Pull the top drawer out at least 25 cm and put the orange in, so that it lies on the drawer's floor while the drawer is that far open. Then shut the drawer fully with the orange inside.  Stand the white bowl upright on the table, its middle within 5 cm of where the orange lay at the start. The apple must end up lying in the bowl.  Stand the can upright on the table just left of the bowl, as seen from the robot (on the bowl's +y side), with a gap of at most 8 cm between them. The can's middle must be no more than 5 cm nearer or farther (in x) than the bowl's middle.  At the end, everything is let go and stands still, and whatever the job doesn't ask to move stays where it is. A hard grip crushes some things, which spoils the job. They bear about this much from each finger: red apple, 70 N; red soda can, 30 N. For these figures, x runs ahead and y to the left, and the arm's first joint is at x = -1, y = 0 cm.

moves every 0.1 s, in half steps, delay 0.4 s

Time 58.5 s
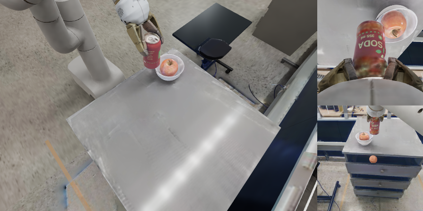C563 R500590352548577458434499424066e379563407

R553486554500492500500
R558486553500490500500
R555486553500490500500
R556490549500492500500
R559492546500492500500
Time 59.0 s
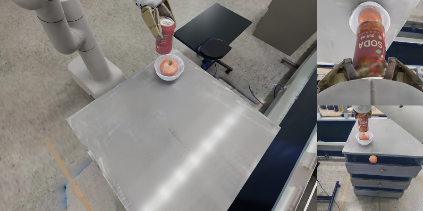C563 R512585365551576461440499420066e388564408

R561512539500490500500
R560532535500490500500
R545554521500492500500
R531568515501492501500
R513576502500494503500
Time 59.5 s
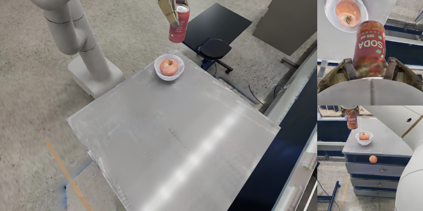C563 R525583376554576465446500416066e398566408

R507576496501496501500
R503574494500496500500
R500568494499496501500
R497558494
R497546494501498501500
